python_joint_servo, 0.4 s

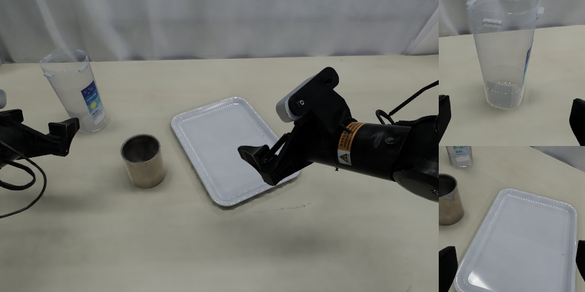R joints 30 84 -32 -34 -19 19, 319 -84 158, 65 56 -52, 70 -71 11, 100. L joints 11 96 -22 25 -48 -10, 374 291 124, 90 -16 -40, -18 -98 -2, 100. Camera 8 -1 488, 65 -2 -76, -1 -100 1
right.servo_j([0.518, 1.474, -0.566, -0.595, -0.335, 0.330])
right.gripper.move(0.100)
left.servo_j([0.195, 1.681, -0.383, 0.440, -0.833, -0.176])
left.gripper.move(0.100)

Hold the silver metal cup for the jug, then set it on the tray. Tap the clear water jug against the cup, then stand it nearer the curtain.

right.servo_j([0.577, 1.679, -0.702, -0.701, -0.445, 0.401])
left.servo_j([0.206, 1.779, -0.428, 0.453, -0.920, -0.187])
